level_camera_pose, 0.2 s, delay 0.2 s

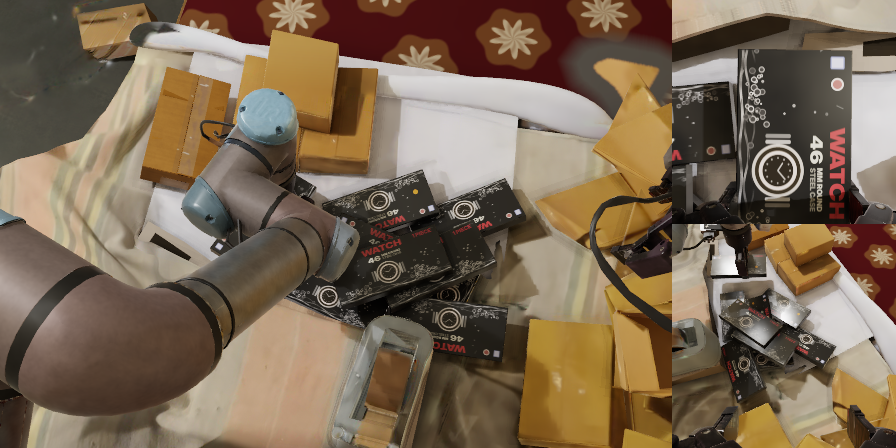R 352 867 355, -30 93 22, 59 0 81, 87. L -104 1196 517, -5 100 1, -85 -5 53, 81. Camera 1271, 0 92 38, 100 0 0
R588717339470593522559500581087 L474799379495600501415495553081

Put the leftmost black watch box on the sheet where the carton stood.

R588717339470593522559500581088 L474785371497600501433498574041
